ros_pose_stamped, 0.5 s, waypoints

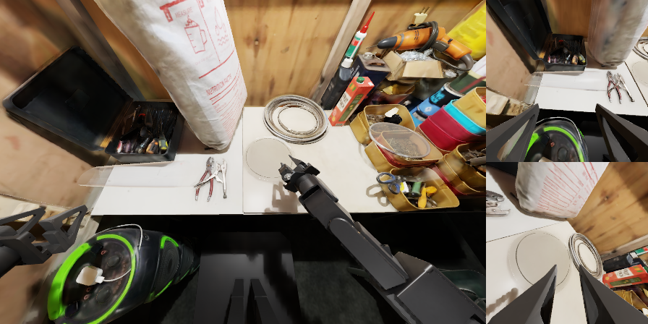R 468 -128 146, 91 28 -30, 41 -62 67, 35. L 284 424 249, 83 5 -55, 6 -100 0, 88. Base. Camera 218 28 576, 50 -1 -87, -1 -100 0
right_pose: {position: {x: 0.4678, y: -0.1285, z: 0.1462}, orientation: {x: 0.693, y: 0.415, z: 0.573, w: 0.141}}
right_gripper: {position: 0.0347}
left_pose: {position: {x: 0.2835, y: 0.4237, z: 0.2490}, orientation: {x: -0.881, y: -0.029, z: -0.473, w: 0.015}}
left_gripper: {position: 0.0876}
base: {forward: 0.0000, left: 0.0000, turn_left: 0.000}

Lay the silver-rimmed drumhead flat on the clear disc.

right_pose: {position: {x: 0.4816, y: -0.2437, z: 0.1399}, orientation: {x: 0.739, y: 0.356, z: 0.449, w: 0.354}}
right_gripper: {position: 0.0350}
left_pose: {position: {x: 0.2836, y: 0.4238, z: 0.2489}, orientation: {x: -0.881, y: -0.029, z: -0.473, w: 0.015}}
left_gripper: {position: 0.0883}
